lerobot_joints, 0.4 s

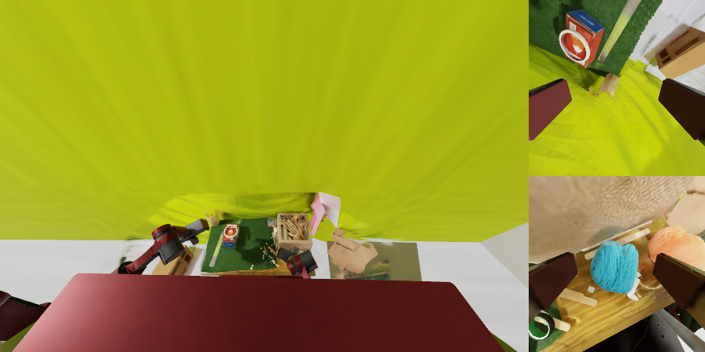R joints 97 -106 -101 -69 -38 58 49, 403 -175 48, 45 -22 -87, -42 -91 1, 82. L joints -86 -74 140 -129 12 98 101, 435 334 237, 42 0 -91, -45 87 -21, 91. Torso joints 348. Base. Camera 91 -1 965, 73 1 -68, 2 -100 1
{"right_j1.pos": 96.5, "right_j2.pos": -106.4, "right_j3.pos": -100.7, "right_j4.pos": -69.5, "right_j5.pos": -37.8, "right_j6.pos": 58.2, "right_j7.pos": 48.8, "right_grip.pos": 89, "left_j1.pos": -86.4, "left_j2.pos": -73.5, "left_j3.pos": 139.8, "left_j4.pos": -129.2, "left_j5.pos": 12.0, "left_j6.pos": 98.4, "left_j7.pos": 101.1, "left_grip.pos": 99, "t1.pos": 348.0, "forward.pos": 0.0, "left.pos": 0.0, "turn_left.pos": 0.0}

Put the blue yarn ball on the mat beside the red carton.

{"right_j1.pos": 97.3, "right_j2.pos": -106.4, "right_j3.pos": -100.8, "right_j4.pos": -66.2, "right_j5.pos": -38.4, "right_j6.pos": 56.2, "right_j7.pos": 50.9, "right_grip.pos": 88, "left_j1.pos": -86.4, "left_j2.pos": -73.5, "left_j3.pos": 139.8, "left_j4.pos": -129.2, "left_j5.pos": 12.0, "left_j6.pos": 98.4, "left_j7.pos": 101.1, "left_grip.pos": 100, "t1.pos": 348.0, "forward.pos": 0.0, "left.pos": -0.1, "turn_left.pos": 0.0}
